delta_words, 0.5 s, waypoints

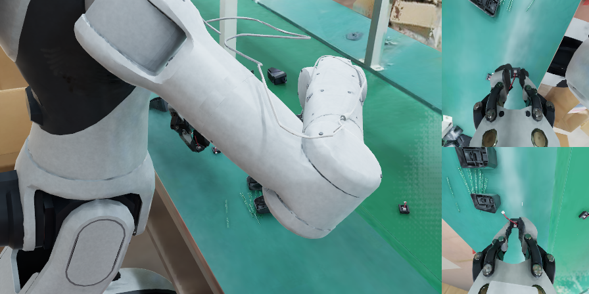R 182 624 821, -4 99 17, 98 0 20, 14. L -53 627 989, 27 91 -30, -76 2 -65, 15. Camera 696, 0 54 84, 100 0 0

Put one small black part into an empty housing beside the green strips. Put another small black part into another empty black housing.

R left 37 away 41 ccw 34 close 14 L left 17 down 2 away 85 tipnear 1 ccw 19 tipright 2 close 15
